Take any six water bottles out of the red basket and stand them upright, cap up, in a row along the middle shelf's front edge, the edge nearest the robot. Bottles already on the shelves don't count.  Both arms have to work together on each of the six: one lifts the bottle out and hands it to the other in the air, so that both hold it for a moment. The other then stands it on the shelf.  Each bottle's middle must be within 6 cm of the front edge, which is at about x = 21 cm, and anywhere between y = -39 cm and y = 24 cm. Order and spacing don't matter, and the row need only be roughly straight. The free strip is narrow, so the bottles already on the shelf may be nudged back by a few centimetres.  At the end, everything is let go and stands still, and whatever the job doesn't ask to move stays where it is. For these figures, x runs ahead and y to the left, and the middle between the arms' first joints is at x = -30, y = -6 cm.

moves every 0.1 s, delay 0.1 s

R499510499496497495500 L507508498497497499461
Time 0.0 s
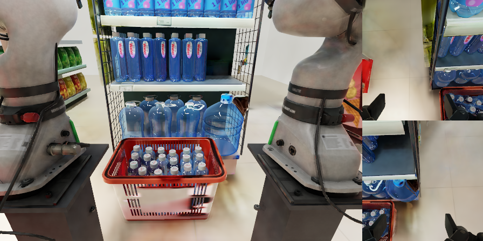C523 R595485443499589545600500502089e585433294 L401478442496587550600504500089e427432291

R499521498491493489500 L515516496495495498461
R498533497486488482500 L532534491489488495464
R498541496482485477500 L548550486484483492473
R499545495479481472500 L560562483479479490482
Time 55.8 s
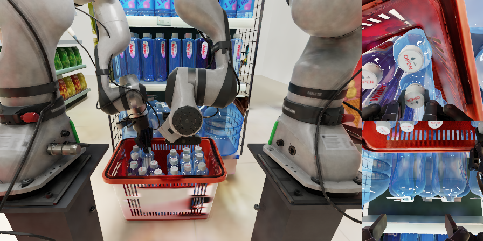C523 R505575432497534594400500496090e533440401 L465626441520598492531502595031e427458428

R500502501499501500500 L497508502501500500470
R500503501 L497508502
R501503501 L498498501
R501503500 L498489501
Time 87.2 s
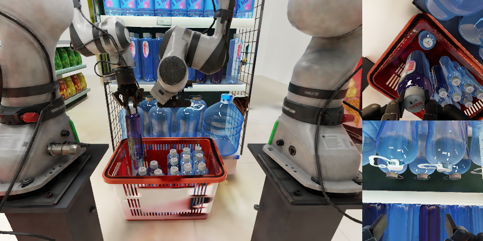C523 R499558447497534594400502496089e545424391 L453564432515598484570501571031e425409375

R522568445 L530423501501479501490
R517553457e456544513 L550445509501475501490
R514540468e465536506 L564464515500473500490
R508523483 L576478519500471499490
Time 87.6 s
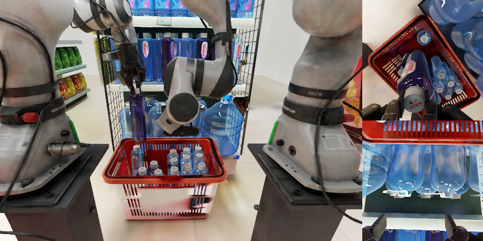C523 R504573434496536593400502495089e535434396 L462551435515598490553500585031e426405361

R504510494501502501500 L581486521499470498490
R503502500501502501500 L584491520499470497490
R504498502501502502500 L585493518499471497490
R504497501 L576494513499475497490
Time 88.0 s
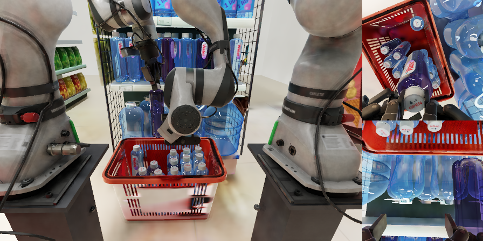C523 R503576432497536593400502496089e531438397 L484549440518598495524500597031e429407366

R505498500 L568493510500478498490
R504498500 L552492507500486498490
R502498499 L540490506500492499490
R501497499 L525489506500497499490
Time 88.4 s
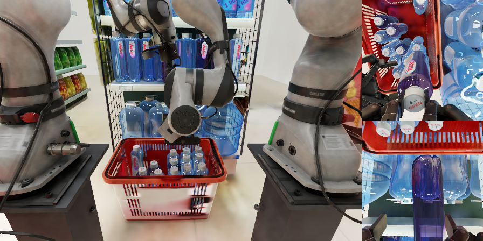C523 R505576432498535594400500497089e531438397 L501550441520598498506501600031e432409373

R500497499 L515488506
R500497500 L509488504
R500497501 L506487503
R501497501 L505487502
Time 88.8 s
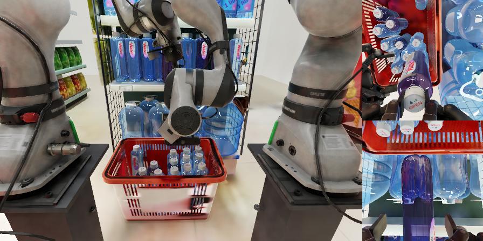C523 R504576432497535594400500497089e530438396 L503551442520598497505502600031e433410376

R501498501 L504488501
L502490500
L498492498
L496495498
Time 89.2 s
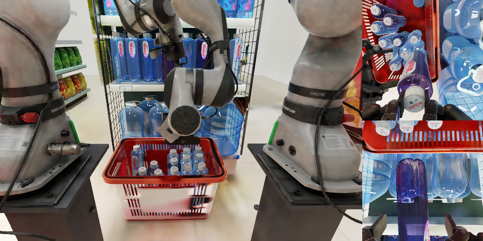C523 R504576432497535594400500497089e531438396 L506548443521598499505500600031e433409375

L495497498
L496499499
L497501499
L498502498
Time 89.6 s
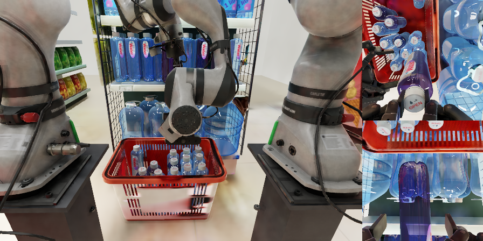C523 R505575432497535594400500497089e531438396 L505547443520598498505501600031e433409374

L499502498
L499502498
L499502499
hold
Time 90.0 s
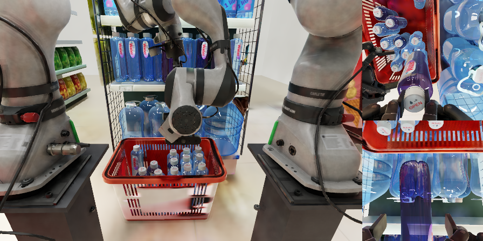C523 R505575432497535594400500497089e531438396 L504547443520598498505501600031e433409374

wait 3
R498500508499500499500
R497499516498500498500
R497500529496500496500
R496501540495500494500
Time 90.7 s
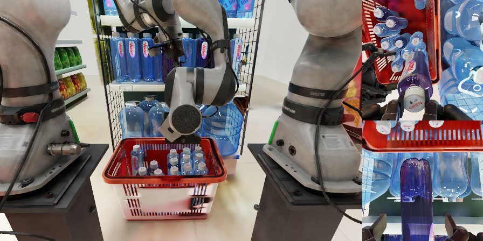C523 R505575434498535594400500497089e532436396 L504548443520598498505501600031e433409374

R496501540495500494500
R497502536495500494500
R497503522496499496460
R496504511497499497460
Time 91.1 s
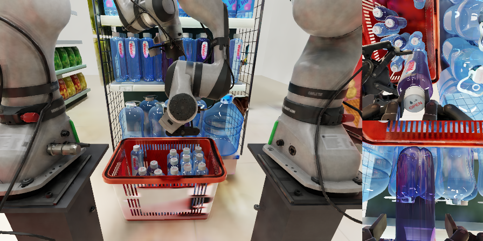C523 R505574445500539592400504499086e536434398 L504547443520598498505501600031e433409374

R495504505498499497460
R495504502498498497460
R495504503498499498460
R496504503498499498460
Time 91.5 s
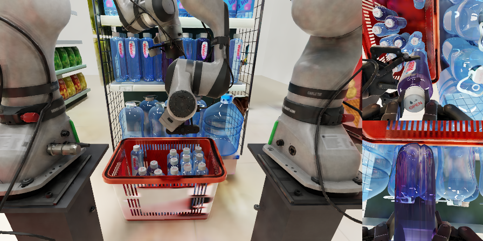C523 R505574445500539592400505498058e537433399 L504548443520598498505501600031e433409374

R496504503499499498460
R497504503499499498460 L502499499
R497503503 L503499499
R497503502 L503499498
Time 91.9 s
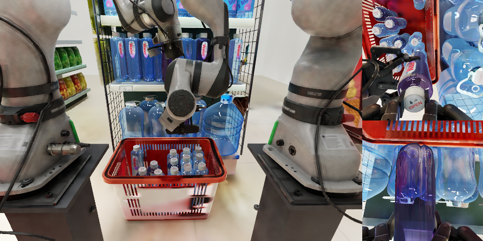C523 R505574446500540592400506498058e538433399 L504548443520598499505500600031e433409374

R497503501 L503499498500501500530
R498503500 L504499497500501500530
R498503500 L504499497500501500530
R500498502 L502501497500500500522
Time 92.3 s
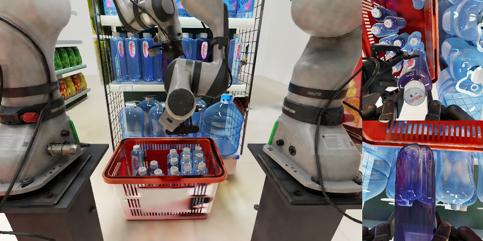C523 R503577445499543590400508496058e538434399 L505546443521598500506499600048e433409373

R502494503503501501490 L498504498499499500513
R502491503503501501490 L495507499498499500505
R502490502503501501490 L495507499
R502491501503501501490 L495507500
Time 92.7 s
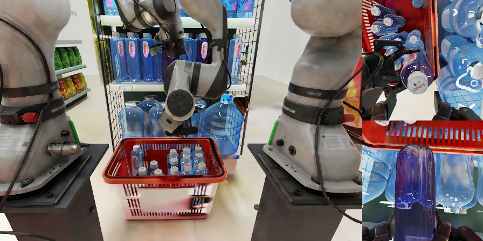C523 R503577446500542591400508496058e537435400 L506546443521598500506499600061e433409373

R502492500 L496506500
R502494499 L497504501
R501495498 L499502501
R501496497
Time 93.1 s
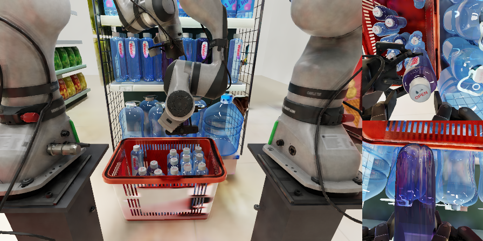C523 R504576447500541591400507497058e537435400 L504548443521598498505501600061e433409373

R501496497
R501496497
R501497497
R501498498 L491496501
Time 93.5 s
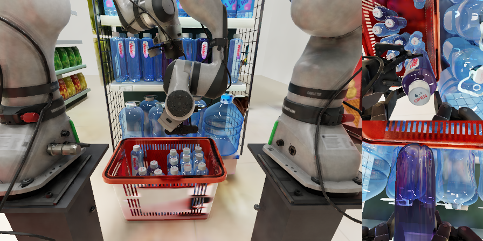C523 R504576446501541591400507498058e538434400 L504548443521598498506501600061e433409374

R501499498 L480494502
L454490500
L430487496
R495493503 L411485489
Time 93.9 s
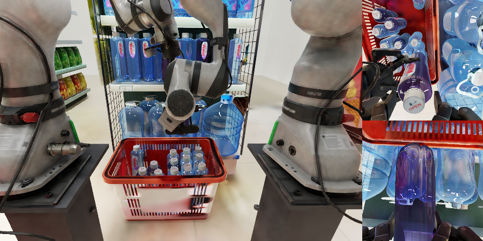C523 R504575446500540592400507497058e538433399 L497547444523597497506502600061e431408370

R490486506 L401484483502499502500
R478469512501500501490 L398483478502500502490
R467454517 L399484475502500502490
R456439523501499501490 L400484475502500502492
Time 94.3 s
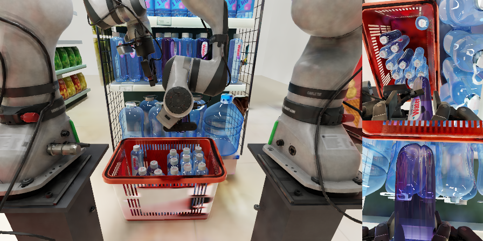C523 R500569447500538593400505498058e540430396 L468545442522598497505502600050e426405358

R449429527 L402485475
R446424532500499501490 L410486476
R446423535500499501490 L416488478
R446429539 L434490481501501502500
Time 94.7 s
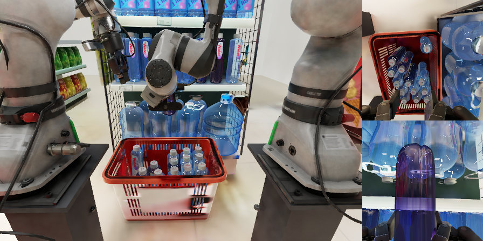C523 R485547454499535594400502498058e546421388 L441542437523597498504501600051e422405345

R446436541499499500490 L450492484501502503500
R450451542 L471495488501502503500
R454464543498499500490 L485497491500502503500
R464480539 L492498493500501503500
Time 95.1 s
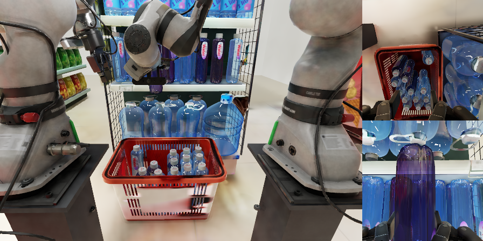C523 R472527463498532595400500498058e551416383 L430540435523597499504500600051e422405340

R472492535 L494498493500501503500
R481502527497500498490 L494498494500501503500
R486509521496500498490 L494498494500501503500
R489512516496500498490 L495498495
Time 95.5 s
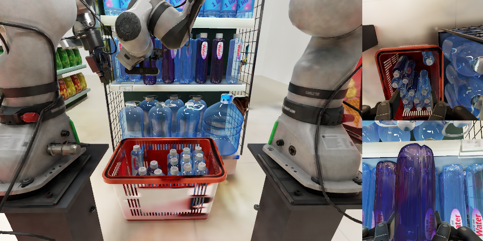C523 R467522468498532595400499498058e551417384 L429540434522598499506500600051e422406339

R491512515497499498490 L496498496
R491510515497499498490 L498498498
R491508515497499498490 L499499499
R492507514
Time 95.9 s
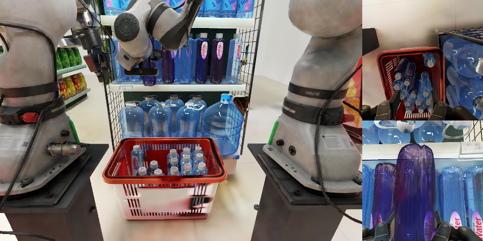C523 R466524469498533594400500498058e550418386 L428540433521598499506500600051e422406337

R494505511
R496503506
R497501502
R498499499
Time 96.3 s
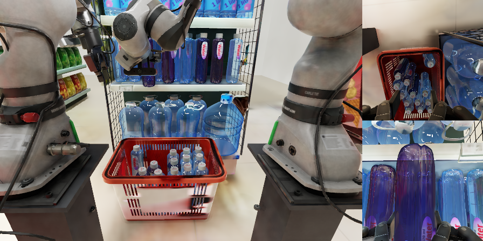C523 R465526472499536593400501498058e549419388 L428540433520598499505500600051e422406336

R499498498
R500497498
R501498498
R501498498
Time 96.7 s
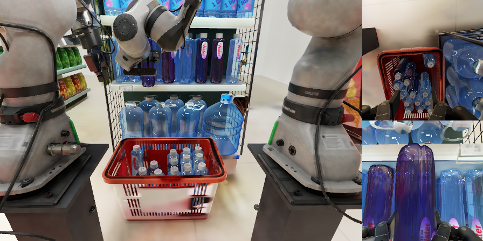C523 R464526472498535594400501497058e549419388 L428540433520598499505500600051e422406336

R501498498
R502498498
R502498498
R502498498
R502498498
R502498498
R503498499
R503498499 L500499502
R503498500 L500499502
R502498500 L500499502
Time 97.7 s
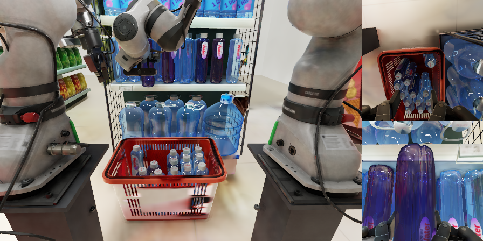C523 R464526472498535594400501497058e549419388 L428540433520598499505500600051e422406337

hold
hold
hold
hold
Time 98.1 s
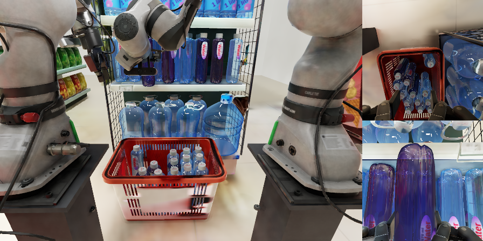C523 R465525472498535594400501497058e550419388 L428540433521598499505500600051e422406337

hold
R499500509
R499499517
R498499533
R495499546500500501490
R493501553
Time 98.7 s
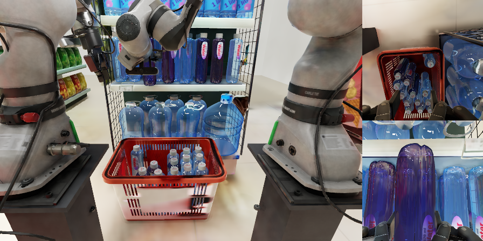C523 R466523479498533594400500498058e550419389 L428540433521598499505500600051e422406337

R492505555
R491510547
R490512539
R489516526497499499490
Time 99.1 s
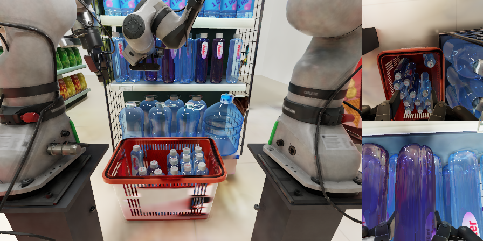C523 R466522490498532595400498498058e550421392 L428540433521598499505500600051e422406337

R489518516497499499490
R490517511
R491516510
R492513510499499499522
